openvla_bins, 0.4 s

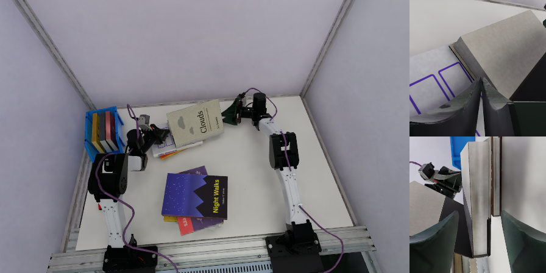R 90 -99 1142, -96 -10 25, 17 48 86, 50. L -181 -29 1091, 46 -66 59, 79 1 -61, 0. Camera 976, -2 -54 -84

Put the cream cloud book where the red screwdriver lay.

130 128 129 127 129 129 143 113 126 122 126 122 124 0
